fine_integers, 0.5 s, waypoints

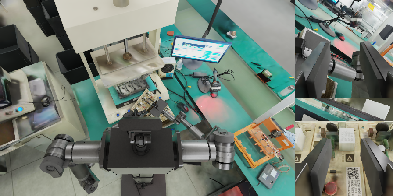R 516 -44 106, 63 77 8, 70 -61 36, 24. L 355 -23 226, 51 -86 -5, -69 -44 57, 23. Camera -172 -17 1401, 48 -2 -88, -1 -100 1
51606,-4439,10575,-15376,-11208,-20020,2408,35527,-2314,22597,17083,-3615,11336,2327

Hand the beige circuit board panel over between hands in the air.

52610,-3437,11105,-15437,-11223,-20003,2399,35526,-2317,22610,17077,-3623,11351,2300
